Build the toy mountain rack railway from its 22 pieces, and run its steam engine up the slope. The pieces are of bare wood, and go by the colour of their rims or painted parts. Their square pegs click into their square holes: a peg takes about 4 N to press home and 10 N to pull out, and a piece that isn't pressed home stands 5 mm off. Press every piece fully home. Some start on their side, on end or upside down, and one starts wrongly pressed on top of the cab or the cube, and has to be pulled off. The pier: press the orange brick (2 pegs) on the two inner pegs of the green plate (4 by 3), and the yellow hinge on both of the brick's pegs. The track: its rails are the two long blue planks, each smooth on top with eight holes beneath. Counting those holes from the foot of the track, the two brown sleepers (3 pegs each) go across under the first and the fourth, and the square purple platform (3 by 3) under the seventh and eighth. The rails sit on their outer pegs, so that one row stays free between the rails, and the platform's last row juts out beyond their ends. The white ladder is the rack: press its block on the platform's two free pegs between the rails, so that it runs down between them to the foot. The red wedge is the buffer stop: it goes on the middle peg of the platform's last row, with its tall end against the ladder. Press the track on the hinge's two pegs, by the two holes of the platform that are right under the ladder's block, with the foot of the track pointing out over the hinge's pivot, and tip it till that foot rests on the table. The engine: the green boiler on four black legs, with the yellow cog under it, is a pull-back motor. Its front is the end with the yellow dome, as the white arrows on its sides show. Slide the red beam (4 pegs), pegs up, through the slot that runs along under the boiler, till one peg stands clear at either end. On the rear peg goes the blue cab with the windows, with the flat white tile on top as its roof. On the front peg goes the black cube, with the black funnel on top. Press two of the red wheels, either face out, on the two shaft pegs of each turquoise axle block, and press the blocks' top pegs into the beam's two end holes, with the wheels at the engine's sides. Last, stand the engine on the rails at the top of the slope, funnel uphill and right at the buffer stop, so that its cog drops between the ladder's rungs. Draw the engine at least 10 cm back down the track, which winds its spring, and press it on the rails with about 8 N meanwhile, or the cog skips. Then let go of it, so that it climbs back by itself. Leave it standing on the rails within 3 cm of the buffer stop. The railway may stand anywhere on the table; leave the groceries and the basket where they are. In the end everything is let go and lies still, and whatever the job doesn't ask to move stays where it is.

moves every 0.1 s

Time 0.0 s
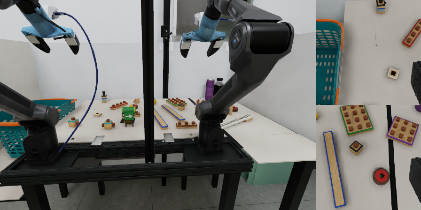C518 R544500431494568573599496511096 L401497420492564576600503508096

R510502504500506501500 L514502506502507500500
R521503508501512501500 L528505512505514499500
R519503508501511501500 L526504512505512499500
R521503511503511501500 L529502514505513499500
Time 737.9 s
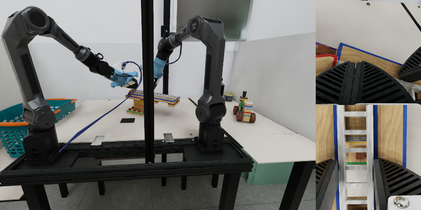C518 R488548457465592515543501590031 L471541463550547573585459468000

L505501508493497498500
L504502507494497499500
L502502505496498500500
L501503502
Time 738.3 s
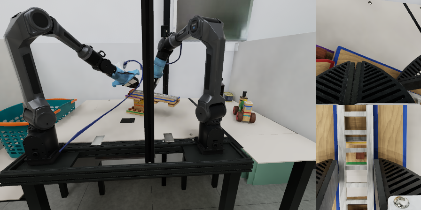C518 R488548457465592515543501590031 L472541464549549572585456472000

L501503501
L501502501
L501502502
L501502502
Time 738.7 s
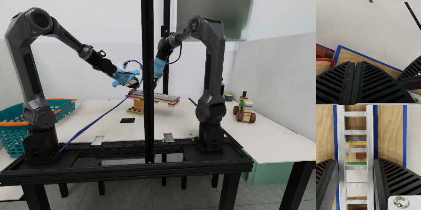C518 R488548457465592515543501590031 L473541464548550572586456473000

hold
hold
hold
hold
L500505500
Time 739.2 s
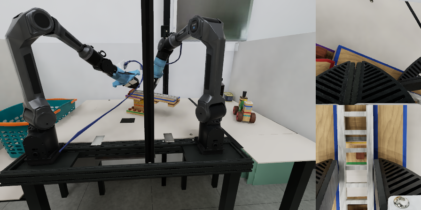C518 R488548457465592515543501590031 L473542465548551572586456473000

L500511500501501500500
R500502500499500497490 L500513500
R499505500497500495490 L500512500
R499505500498500496490 L498511500500500500500
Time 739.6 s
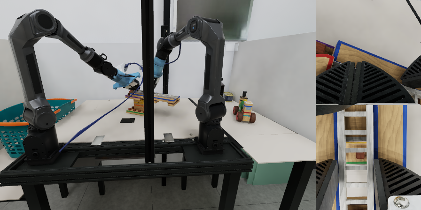C518 R488548457466593515543501590031 L473544465549550571586456472000

R500505500498500497490 L497512498499499501500
R500504500 L497510498
R500504500 L496512497498500502500
R500504500 L496514496497500502500
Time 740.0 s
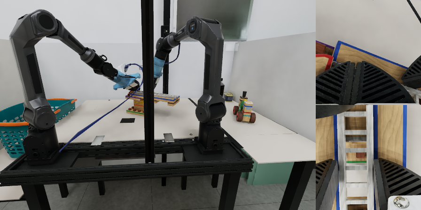C518 R488548457468594514544502590031 L473545465549550572586457472000

R501504500 L496514495496500502500
R501504500 L495516495496500502500
R500503500 L494519494495500503500
R500503500 L494518494495499503500
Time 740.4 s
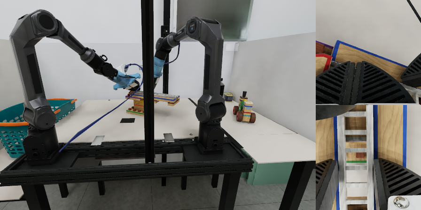C518 R488548457468594514543501590031 L473545465549550572586457472000

R501503500 L494518494495499503500
R501503500 L494518494496499503500
R501503499 L494518494496500503500
R500503500 L494518494495500503500
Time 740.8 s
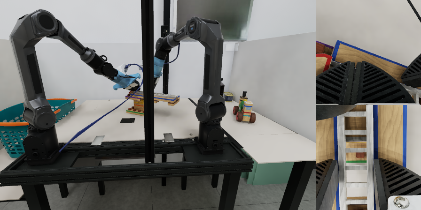C518 R488548457468594514543501590031 L473545465549550572586457472000

R500502500 L494518494495500502500
R501502500 L494517494496499502500
L495516495496499503500
L495515495496500503500
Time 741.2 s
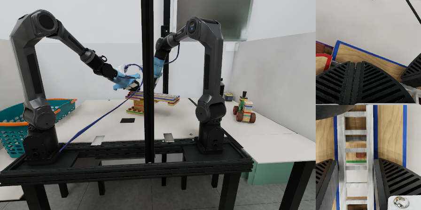C518 R488549457468594514543502590031 L473545465549549572585456472000

L496514495496500503500
L497512495496500502500
L497511496496500502500
L497511497496499502500
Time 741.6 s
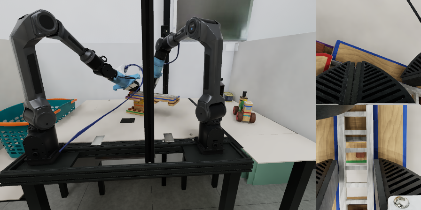C518 R488549457468594513543502590031 L473546465549549572585456472000

L497510497497500502500
L497509497497500502500
L497509496497500502500
L498509496497500502500
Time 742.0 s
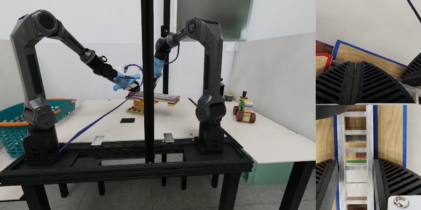C518 R488549457468594513543502590031 L473546465549549572585456472000

L498509496497500502500
L497509497497500503500
L497509497497500503500
L497510497497500503500
L497509497497500502500
L497508497497500502500
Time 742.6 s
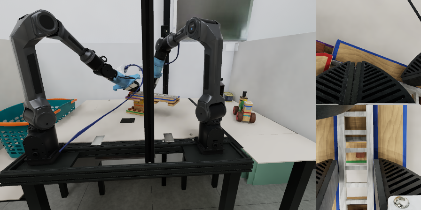C518 R488549457468594513543502590031 L473546465549550572585456472000

L498508497498500502500
L498508497498500502500
L497508497498500502500
L497508497498500502500
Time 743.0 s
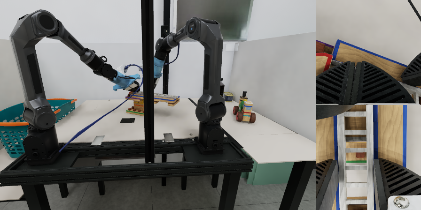C518 R488549457468594513543502590031 L473546465549550572585456472000

L498508497498500502500
L498507498
L498507498
L498507498
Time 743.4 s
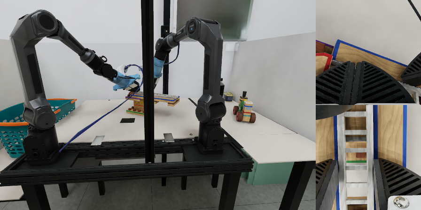C518 R488549457468594513543502590031 L473546465549550572585456472000

L498507497497500502500
L497512496496500502500
L496517494495500503500
L495517495495500504500
L495515498496500503500
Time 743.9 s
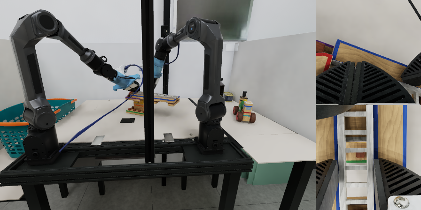C518 R488549457468594513543502590031 L473546465549550571585456472000

L494513497496500503500
L494513495496500503500
L496513494496500503500
L498513493496500503500
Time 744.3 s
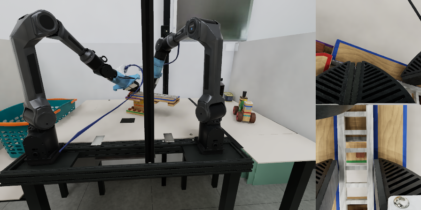C518 R488549457468594513543502590031 L473546465550550571585456471000

L499513494496500503500
L498514495496499503500
L497513496496499503500
L495512497496499503500
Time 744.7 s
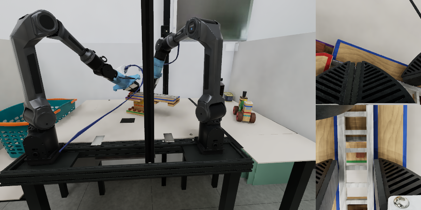C518 R488550457469594513543502590031 L473547464549550571586457472000

L495512497496500503500
L495512496496500503500
L499500500500500500500
L501487504503500498500
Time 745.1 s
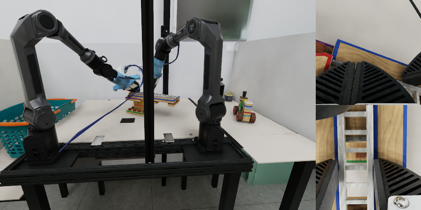C518 R488550457469594513543502590031 L473547464549550571586457472000

L501481504503500498500
L501476503
L501477503
L502479504503500498500
